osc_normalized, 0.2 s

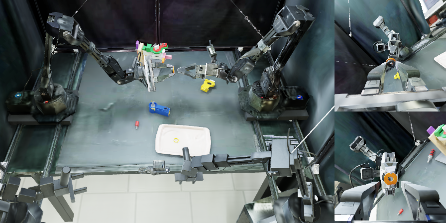R 27 -102 207, 20 98 0, 63 -13 -77, 41. L 34 -50 203, -1 -98 18, -77 -11 -63, 23. Camera -883 -16 1017, 65 -2 -76, -2 -100 0

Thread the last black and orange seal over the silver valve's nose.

[0.117, 0.000, 0.073, -0.010, 0.069, -0.070, -0.37, 0.000, 0.000, 0.000, 0.000, 0.000, 0.000, 1.00]
